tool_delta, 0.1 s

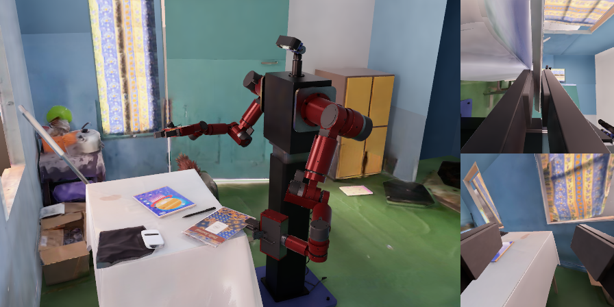R -329 587 1869, -67 -6 -74, -73 25 64, 78. L 70 721 1254, -73 0 68, -1 -100 -1, 7. Camera 740, 0 34 94, 100 0 0

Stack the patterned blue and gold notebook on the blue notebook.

R500500500500500500501 L500511500500500501493
